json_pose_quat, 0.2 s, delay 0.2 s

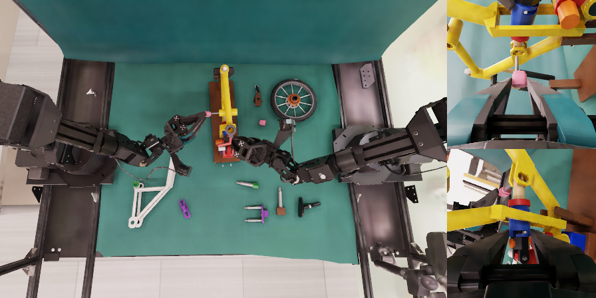R 25 -6 156, 53 78 -33, 20 -49 -85, 27. L 89 72 164, 56 -83 1, 6 2 -100, 19. Camera -150 25 793, 22 -2 -97, 0 -100 2
{"right": {"position": [0.025, -0.006, 0.156], "rotation": [0.500, -0.813, 0.058, -0.293], "gripper": 0.027}, "left": {"position": [0.089, 0.072, 0.164], "rotation": [0.230, -0.188, 0.677, -0.673], "gripper": 0.019}}

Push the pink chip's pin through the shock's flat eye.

{"right": {"position": [0.025, -0.006, 0.157], "rotation": [0.499, -0.813, 0.057, -0.293], "gripper": 0.000}, "left": {"position": [0.090, 0.068, 0.164], "rotation": [0.227, -0.188, 0.677, -0.675], "gripper": 0.000}}
